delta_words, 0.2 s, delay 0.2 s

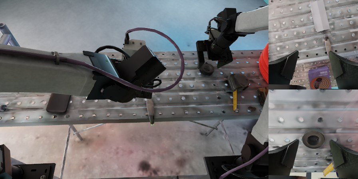R 350 562 541, 1 94 35, 100 -2 4, 86. L -4 444 333, 10 63 77, 99 1 -14, 86. Camera 598, 1 81 58, 100 -1 0

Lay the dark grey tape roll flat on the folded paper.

R left 2 down 14 tipaway 1 ccw 2 tipleft 1 open 1 L right 0 open 1
